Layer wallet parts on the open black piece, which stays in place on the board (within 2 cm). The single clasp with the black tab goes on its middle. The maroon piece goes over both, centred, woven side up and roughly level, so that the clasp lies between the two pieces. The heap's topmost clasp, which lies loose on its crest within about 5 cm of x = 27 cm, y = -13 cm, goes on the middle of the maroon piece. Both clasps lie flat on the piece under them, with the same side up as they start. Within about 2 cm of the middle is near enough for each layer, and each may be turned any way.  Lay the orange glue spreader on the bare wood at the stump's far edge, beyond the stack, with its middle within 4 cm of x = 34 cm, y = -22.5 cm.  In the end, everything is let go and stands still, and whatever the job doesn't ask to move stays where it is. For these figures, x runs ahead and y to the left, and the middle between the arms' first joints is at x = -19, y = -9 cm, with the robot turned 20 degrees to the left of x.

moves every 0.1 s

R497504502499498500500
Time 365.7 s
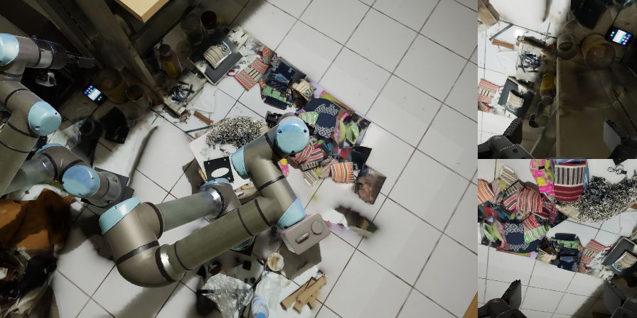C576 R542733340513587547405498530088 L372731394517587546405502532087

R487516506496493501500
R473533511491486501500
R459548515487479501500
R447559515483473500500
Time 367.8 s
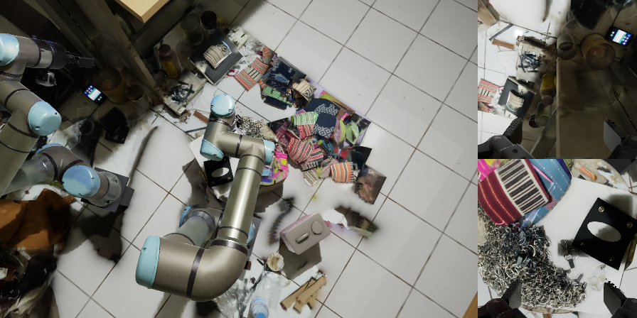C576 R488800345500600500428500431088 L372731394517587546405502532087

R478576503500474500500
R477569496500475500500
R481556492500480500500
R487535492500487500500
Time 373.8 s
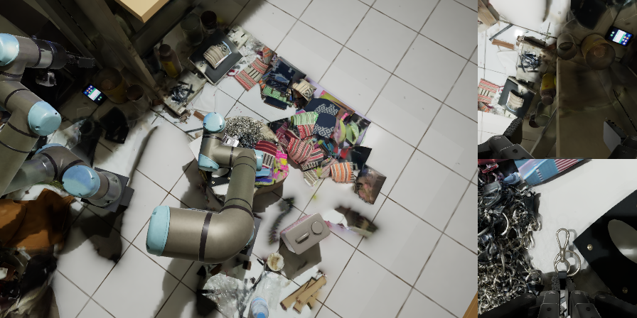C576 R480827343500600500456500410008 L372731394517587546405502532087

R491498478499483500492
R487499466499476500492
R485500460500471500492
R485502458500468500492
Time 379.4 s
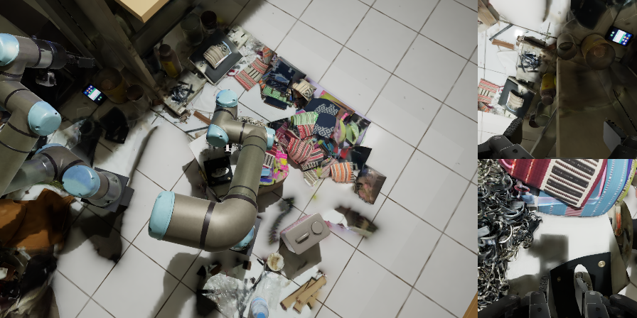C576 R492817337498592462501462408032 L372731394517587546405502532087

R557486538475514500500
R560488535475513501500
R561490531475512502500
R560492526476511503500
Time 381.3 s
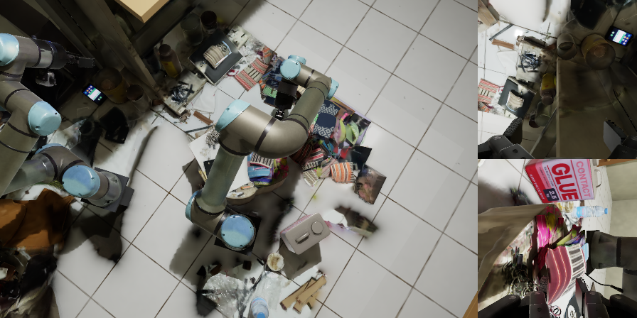C576 R538819352473550417485413453032 L372731394517587546405502532087

R494528483
R498508495
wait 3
R499501497
R498501495
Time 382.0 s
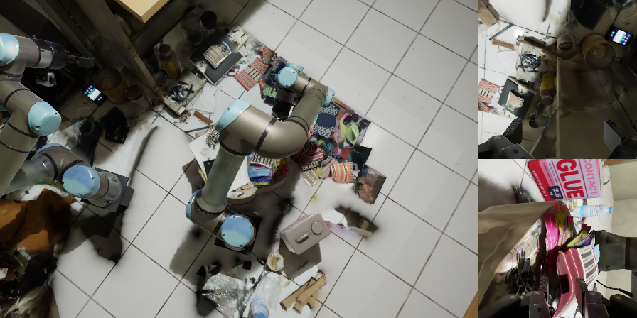C576 R537823349473550417485413453032 L372731394517587546405502532087

R498501494
R499501495
R499501495
R499501495
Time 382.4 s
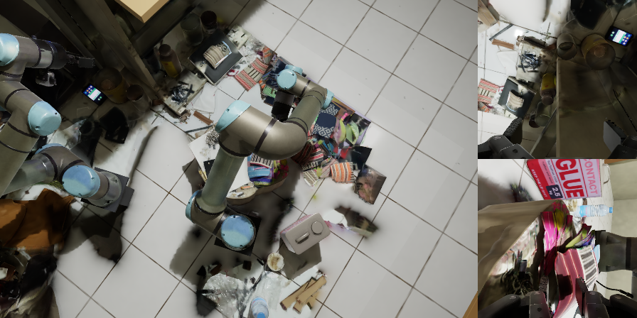C576 R536824347473550417485413453032 L372731394517587546405502532087

R499501496
R499501496500501500500
R499500497
R499500497
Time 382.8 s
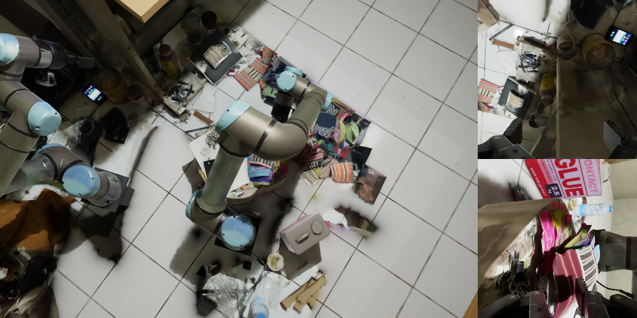C576 R535824346473549417485413453032 L372731394517587546405502532087

R499500498
R499500497
R499500497
R499500497
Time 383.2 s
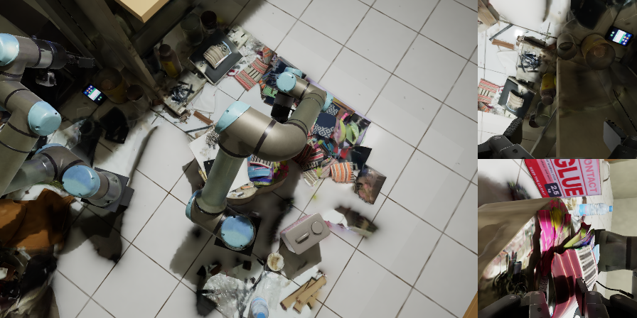C576 R535824345473549418485413453032 L372731394517587546405502532087

R500500497
R500500497
R500500497
R499500498
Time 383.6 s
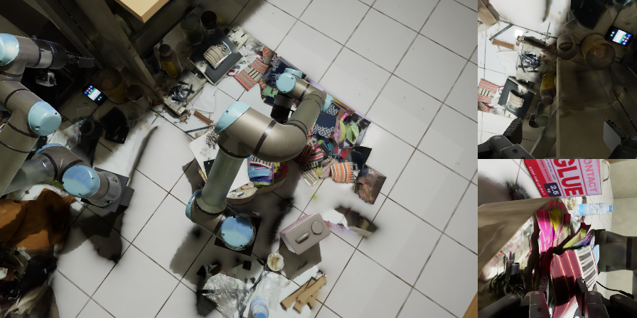C576 R535824344473549418485413453032 L372731394517587546405502532087

R499500497
R499500497
R500500498
hold
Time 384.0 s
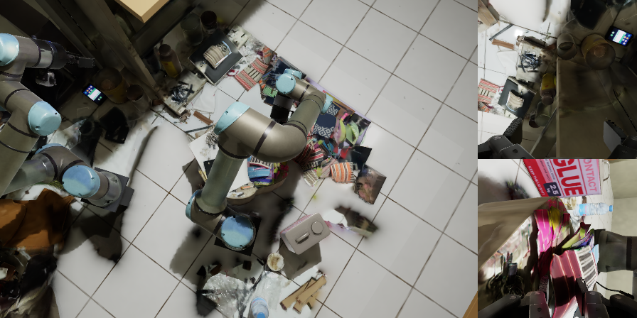C576 R534824343473550418484413453032 L372731394517587546405502532087

hold
hold
R500500500500500500468
R500499500500500500468
R500494499500500500468
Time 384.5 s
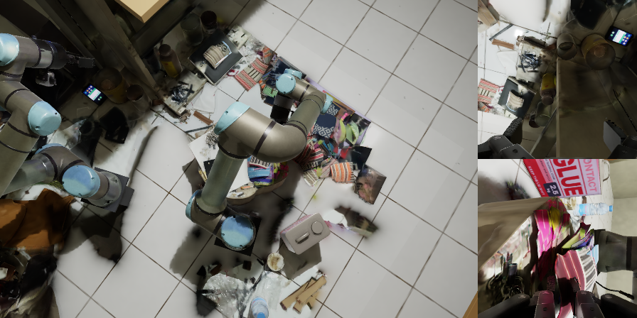C576 R534824343473549418485413453018 L372731394517587546405502532087

R500488498500500500482
R500483498500500500483
R499483499500500500484
R499484499500500500485
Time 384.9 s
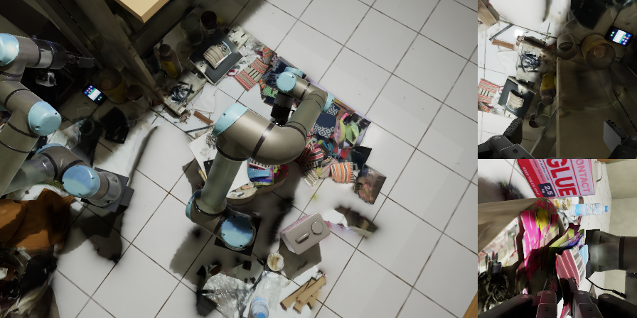C576 R534819342472549417485413453013 L372731394517587546405502532087

R499484498500500500486
R499484496501500500487
R499484496501500500488
R498484495500500500489
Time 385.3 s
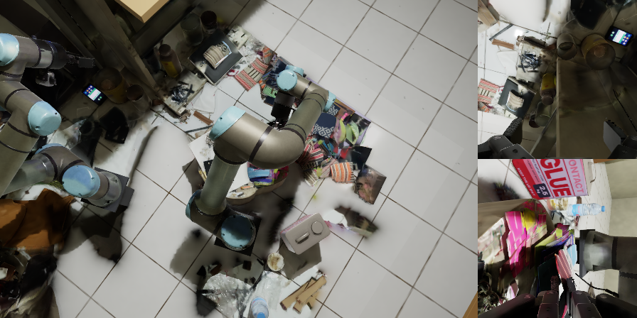C576 R534813341472550418485413453010 L372731394517587546405502532087

R498484495500500500490
R499484496500500500491
R499484497500500500492
R499484498500500500492
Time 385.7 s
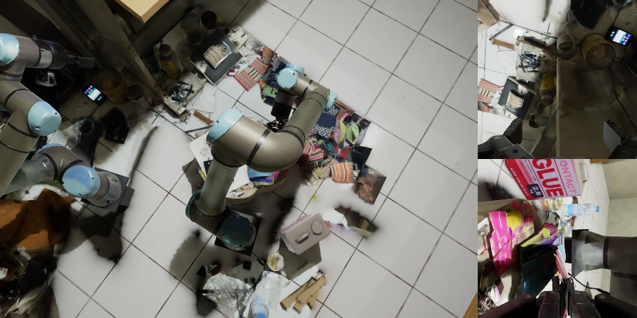C576 R533808340472549417485413453008 L372731394517587546405502532087

R499483499500500500492
R500489500
R500495500
hold
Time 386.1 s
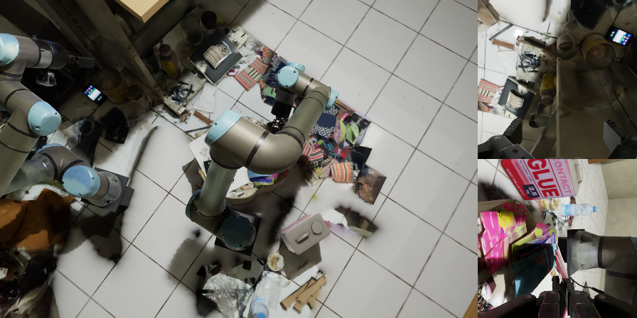C576 R533804339472549417485413453008 L372731394517587546405502532087

hold
R497500500500498499492
R488500499500492499492
R475501497500483499492
R463502495499473500492
R455502492499466499492
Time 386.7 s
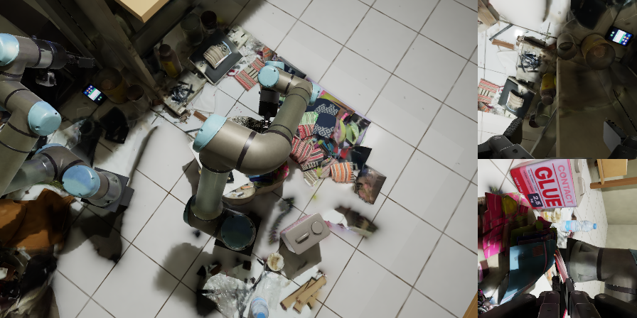C576 R526805338488549414493413452008 L372731394517587546405502532087

R450502490498460499492
R449501488498457499492
R449501486497455498492
R451500485497454498492
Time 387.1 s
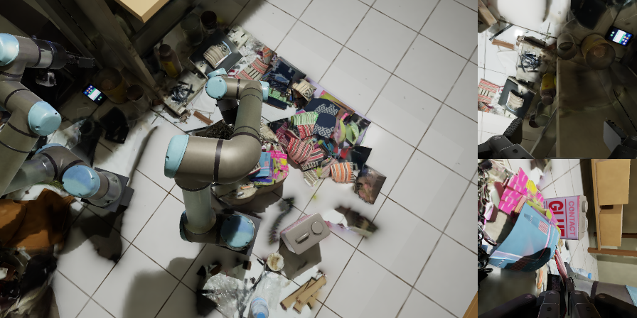C576 R508805334535546419517411457008 L372731394517587546405502532087

R454499485497455497492
R458499486497458497492
R463498487497463497492
R469498489498468497492
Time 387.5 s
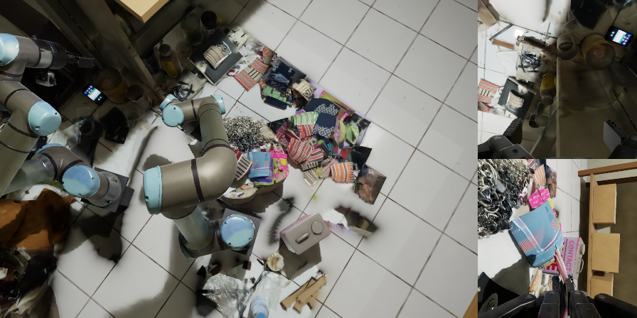C576 R491805329577541451533409477008 L372731394517587546405502532087

R477498491499476498492
R486499494499485498492
R494500497499494499492
hold
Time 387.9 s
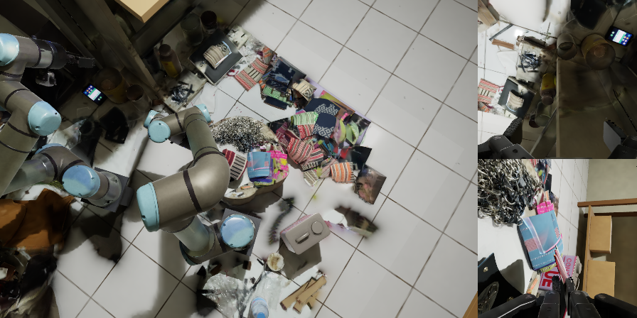C576 R486804327585539465535408484008 L372731394517587546405502532087

hold
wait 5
R494506498500494500492
R482520494499481498492
R467535487498465496492
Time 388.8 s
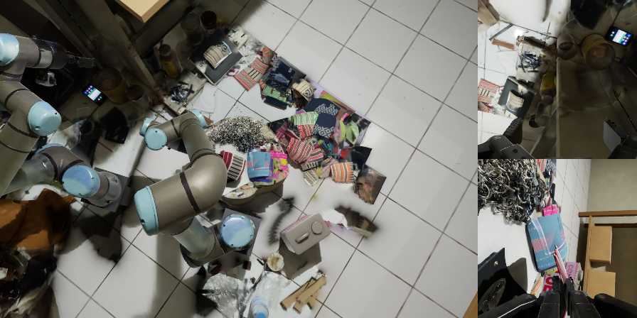C576 R482809326590537477536407489008 L372731394517587546405502532087

R460541480498456494492
R462536477499457494492
R474523482499469495492
R488510492500485497492
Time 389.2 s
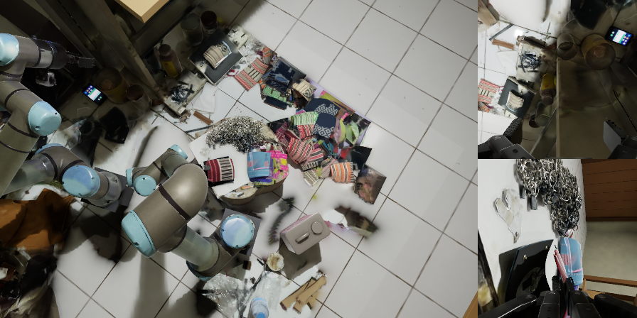C576 R470821319593531521530405507008 L372731394517587546405502532087

R497502499500496499492
hold
hold
hold
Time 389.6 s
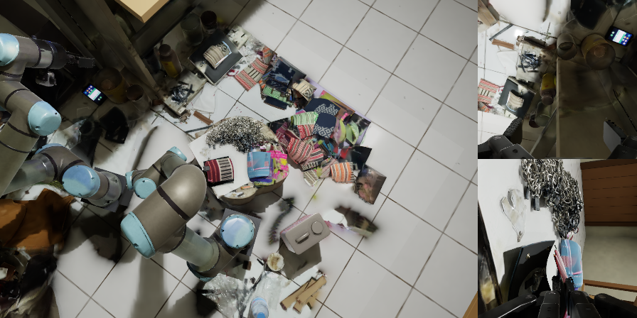C576 R470821319593530522529405507008 L372731394517587546405502532087

R500504500499500504518
R500508500498500508518
R500511500497500511518
R499511500497500511509
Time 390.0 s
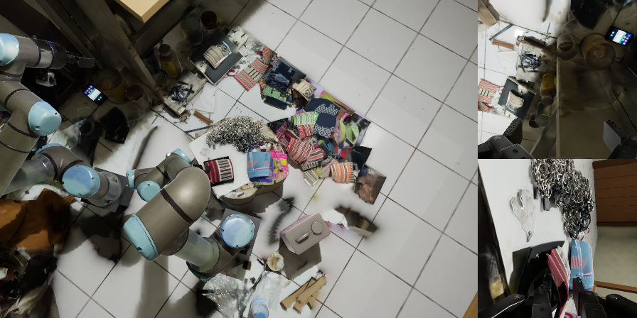C576 R470823319590538522537407509026 L372731394517587546405502532087

R499511500497500511500
R499511500498501510500
R496505499499501506500
R492498498
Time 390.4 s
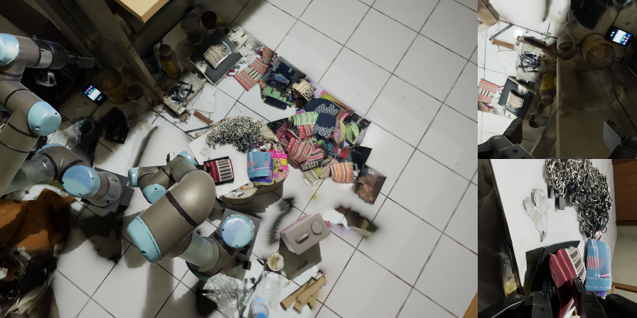C576 R470827319585549520548413512026 L372731394517587546405502532087

R489493498
R488492498
R490491499
R492489499
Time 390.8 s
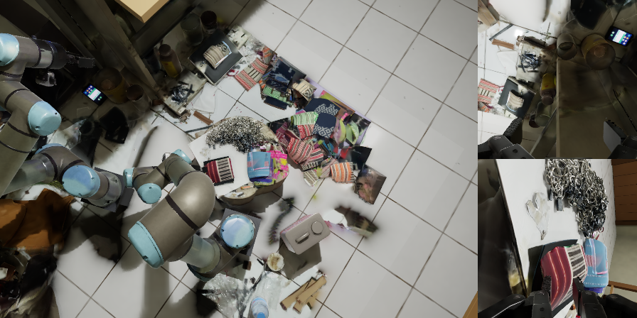C576 R466824318585549520548413512026 L372731394517587546405502532087

R495488500
R497487500
R499486501
R499486501
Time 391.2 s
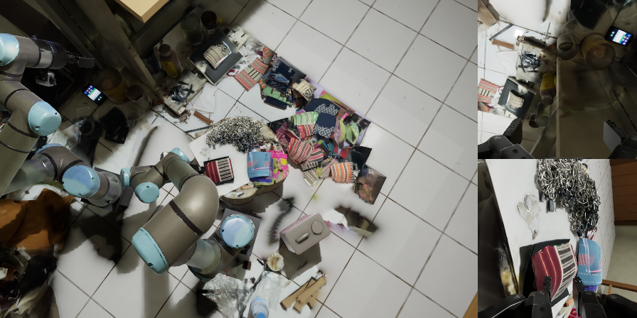C576 R465820317585549520548413512026 L372731394517587546405502532087

R499491501
R499496501
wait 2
R501500501501502502500
R505501502504508505500
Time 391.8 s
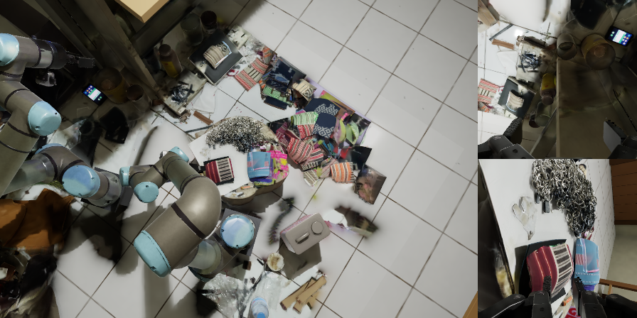C576 R465818318584550519549414510026 L372731394517587546405502532087

R511504504508517509500
R517506505513527512500
R520508508518535516500
R521508512522543518500
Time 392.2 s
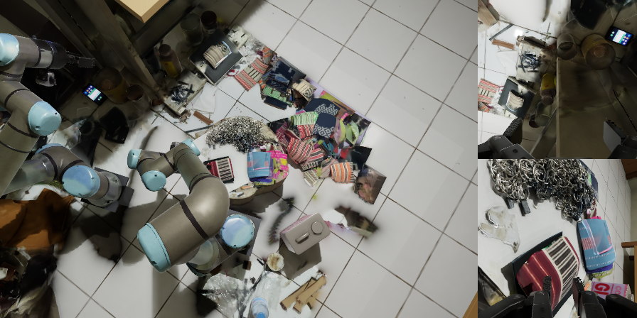C576 R471820320578562500560424475026 L372731394517587546405502532087

R522509516524549518500
R522507520526554518500
R522505526528558517500
R524501531528560516500
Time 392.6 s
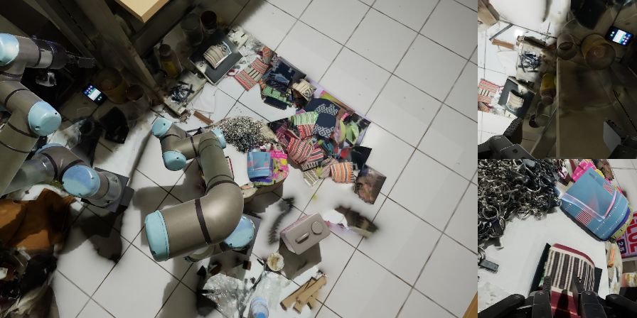C576 R479823328553582478536455418026 L372731394517587546405502532087

R527498534527561515500
R530493539526560514500
R532489541525558513500
R535487539522554511500
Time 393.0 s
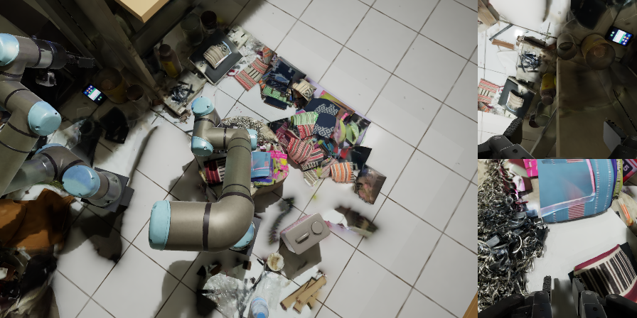C576 R488821339523595478478483404026 L372731394517587546405502532087

R537483537520549510500
R536483532517542509500
R533483527515534507500
R525487520511525505500
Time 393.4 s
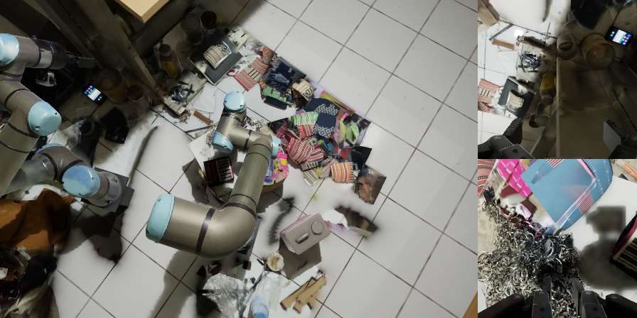C576 R502815353502600496427499431026 L372731394517587546405502532087

R516492511506516503500
R507497504502507502500
R502499501
hold
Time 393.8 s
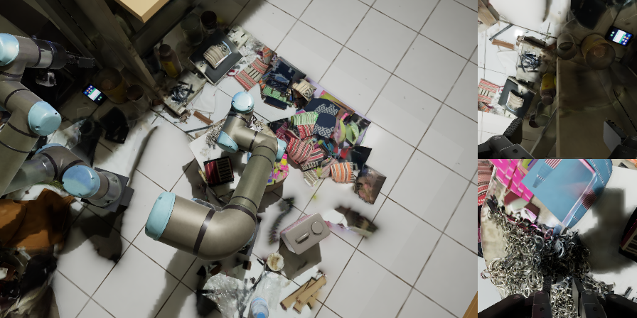C576 R505813355500600499421499439026 L372731394517587546405502532087

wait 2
R501504499500500500492
R502507498500500500492
R503509497500500500492
R502509497
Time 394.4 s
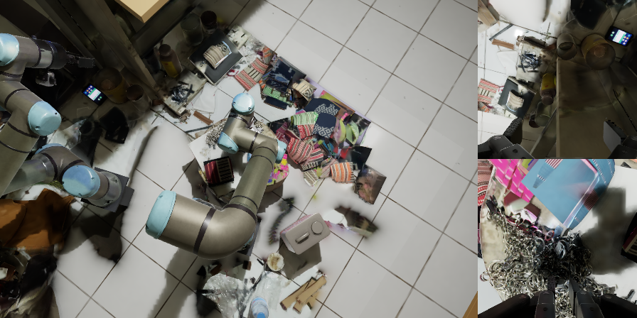C576 R505815354500600500421499439018 L372731394517587546405502532087

R502509498
R501509498
R501508498
R501507498
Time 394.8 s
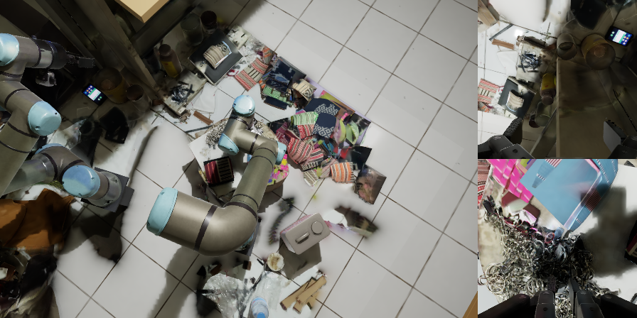C576 R506818354500600500421499439018 L372731394517587546405502532087

R501507499
R500506499
R499506499
R499505499
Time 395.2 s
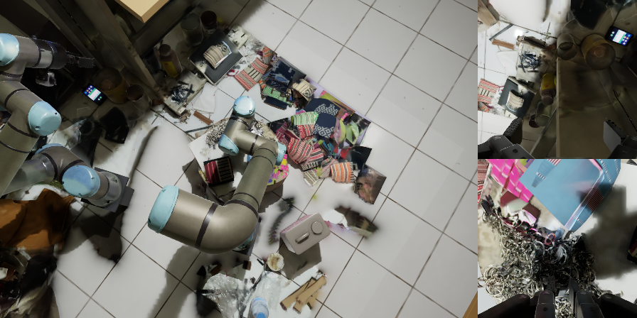C576 R506819354500600500421499439018 L372731394517587546405502532087

R500506499
R500505499
R500504499
R500504499
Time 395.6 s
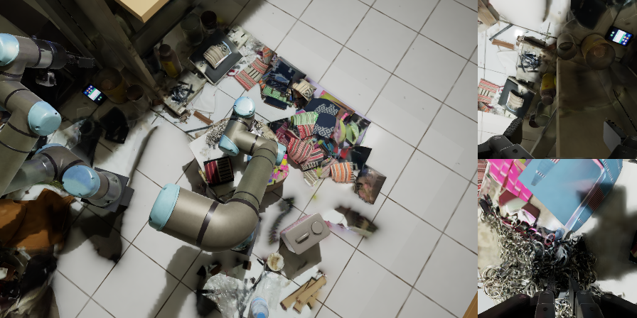C576 R506820354500600500421499439018 L372731394517587546405502532087

R500504499
R499504499
R499504499
R499504499
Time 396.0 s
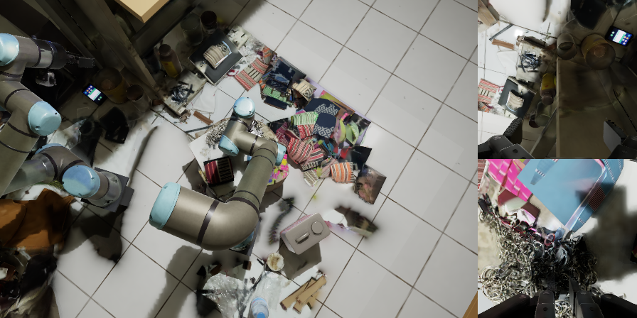C576 R506821354500600500421499439018 L372731394517587546405502532087

R500504499
R500504499
R500505499
R500505499
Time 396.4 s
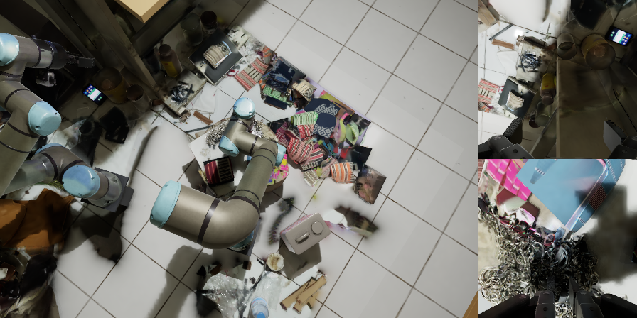C576 R506822354500600500421499439018 L372731394517587546405502532087

R500504499
R499502498
R499501498
R500501499
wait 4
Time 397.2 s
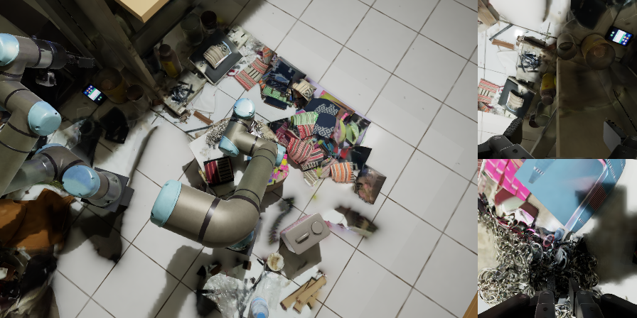C576 R506823354500600499421499439018 L372731394517587546405502532087

R500500500500500500482
R500500500500500500482
R500499500500500500483
R500499500500500500492
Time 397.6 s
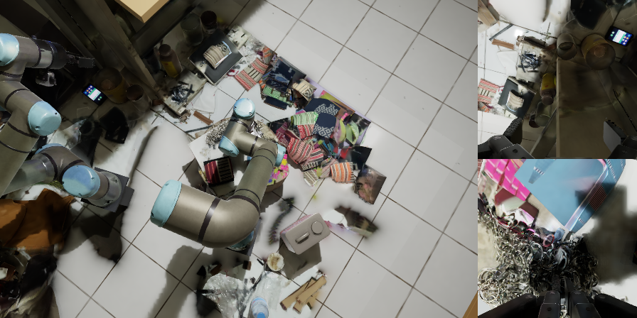C576 R506823354500600499421499439008 L372731394517587546405502532087

R500495500500500500492
R500490500500500500492
R500486501
R500486501
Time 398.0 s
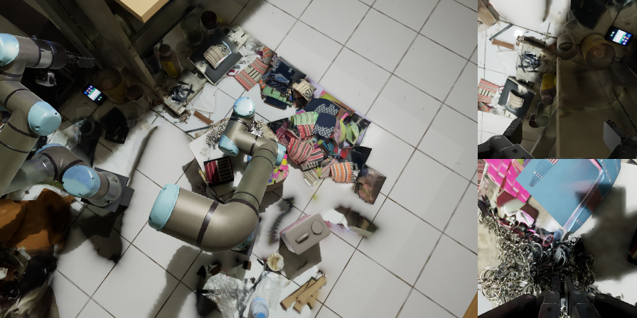C576 R506820353499600499421499439008 L372731394517587546405502532087

R500491501
R500496501
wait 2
R499499499501499500492
R497499493501495500492
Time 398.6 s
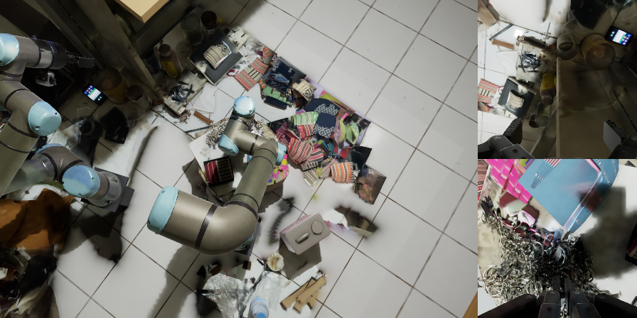C576 R506818353499600500422499438008 L372731394517587546405502532087

R493498485500488500492
R489498477500482500492
R485499470500478500492
R483501465500474500492
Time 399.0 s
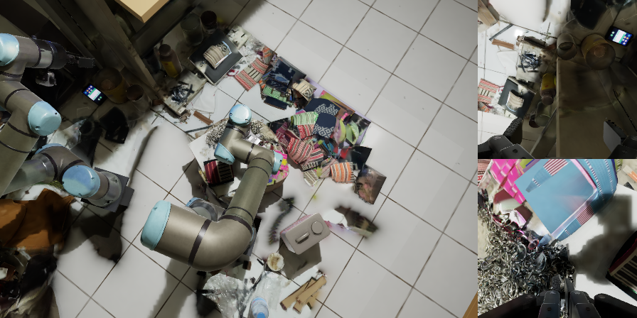C576 R502818345500600500438500422008 L372731394517587546405502532087

R481503462500471500492
R481505460500470500492
R481507459500470500492
R482508461500470500492
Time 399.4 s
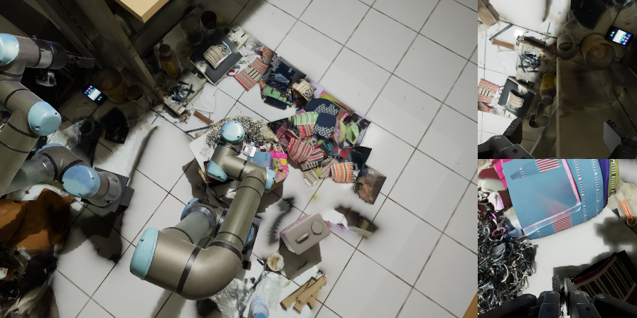C576 R495820330500600500471500404008 L372731394517587546405502532087

R483509464500472500492
R485510468500475500493
R488510473500479500493
R491508480500483500493
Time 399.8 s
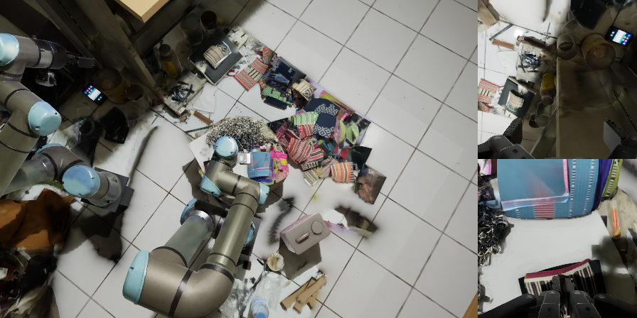C576 R490823319500600500502500400008 L372731394517587546405502532087

R494505488500490500493
R497502494499496500493
R499501498
hold
